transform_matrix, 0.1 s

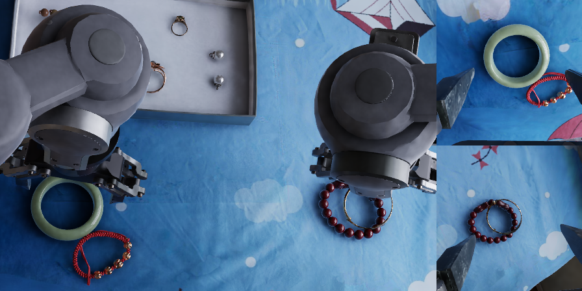R 393 -184 111, 8 -42 -90, -27 -88 39, 88. L 401 159 56, 0 0 -100, -18 -98 0, 88. Camera 154 189 863, 34 -23 -91, -7 -97 21
right matrix: 0.960 -0.267 0.084 0.393 -0.208 -0.881 -0.425 -0.184 0.188 0.390 -0.901 0.111; gripper: 0.088
left matrix: 0.983 -0.184 -0.003 0.401 -0.184 -0.983 0.003 0.159 -0.003 -0.003 -1.000 0.056; gripper: 0.088

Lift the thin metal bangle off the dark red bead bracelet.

right matrix: 0.960 -0.273 0.061 0.393 -0.220 -0.873 -0.436 -0.185 0.173 0.405 -0.898 0.111
left matrix: 0.983 -0.185 -0.004 0.401 -0.185 -0.983 0.003 0.159 -0.004 -0.003 -1.000 0.056
